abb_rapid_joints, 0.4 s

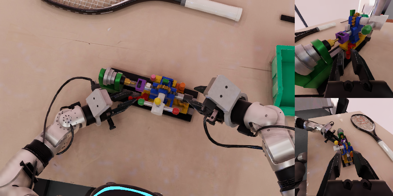R joints -73 -78 56 -6 70 26 42, 317 -71 190, 29 80 -52, 95 -32 3, 27. L joints -23 46 -37 13 -43 -13 -28, 323 78 51, 62 -77 -17, -78 -62 -1, 16. Camera 81 -19 936, 27 6 -96, 22 -98 0
T_ROB_R: MoveAbsJ [-72.5,-78.0,56.3,-5.8,70.1,26.3,41.6], vmax, fine, tool0;
T_ROB_R: g_MoveTo 27.4;
T_ROB_L: MoveAbsJ [-23.5,46.5,-36.5,12.6,-42.6,-13.1,-27.8], vmax, fine, tool0;
T_ROB_L: g_MoveTo 15.9;

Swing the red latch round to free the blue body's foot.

T_ROB_R: MoveAbsJ [-70.9,-80.5,56.2,-7.2,68.0,22.7,41.7], vmax, fine, tool0;
T_ROB_R: g_MoveTo 28.2;
T_ROB_L: MoveAbsJ [-23.4,46.6,-36.5,12.3,-42.4,-13.1,-27.5], vmax, fine, tool0;
T_ROB_L: g_MoveTo 15.0;
